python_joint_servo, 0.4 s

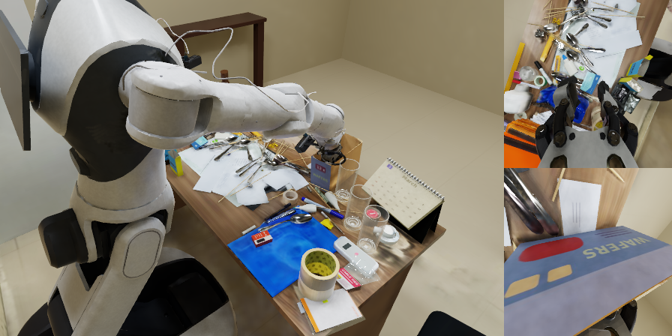R joints -9 -87 -35 -25 -54 -35 12, 626 -144 45, 38 8 -92, 90 19 39, 46. L joints -23 2 43 -101 44 -49 -1, 341 353 211, 25 -62 -74, -93 -37 -1, 35. Camera -190 -734 784, 48 63 -61, 80 -60 0
right.servo_j([-0.162, -1.512, -0.611, -0.435, -0.948, -0.618, 0.201])
right.gripper.move(0.046)
left.servo_j([-0.402, 0.032, 0.749, -1.757, 0.766, -0.851, -0.010])
left.gripper.move(0.035)

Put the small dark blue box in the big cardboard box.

right.servo_j([0.016, -1.368, -0.559, -0.765, -0.860, -0.624, 0.386])
right.gripper.move(0.051)
left.gripper.move(0.036)
